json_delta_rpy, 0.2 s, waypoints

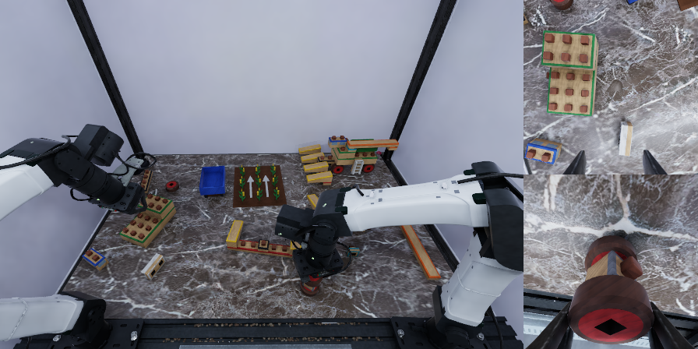R 115 -119 72, 0 0 -100, 24 -97 0, 51. L 236 331 207, 39 -11 -91, -27 -96 0, 43. Camera -179 3 660, 76 1 -65, 0 -100 -1

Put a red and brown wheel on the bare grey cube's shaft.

{"right": {"position": {"x": 0.3, "y": 2.9, "z": 4.0}, "rotation": {"roll": 0.3, "pitch": -0.1, "yaw": 0.0}, "grip": 0.11}, "left": {"position": {"x": 0.0, "y": -0.1, "z": 0.0}}}
